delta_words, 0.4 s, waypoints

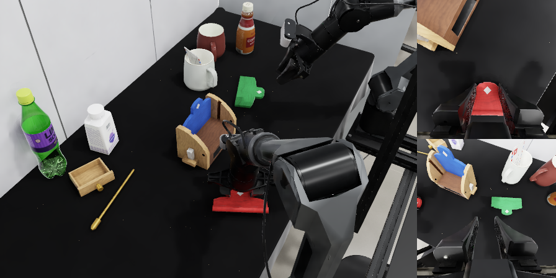R 186 644 853, -58 81 6, 11 0 99, 32. L 74 762 574, 1 96 28, 100 0 -4, 43. Camera 787, 0 72 70, 100 0 0

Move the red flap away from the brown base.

R right 0 open 1 L down 9 away 4 tipaway 2 close 43
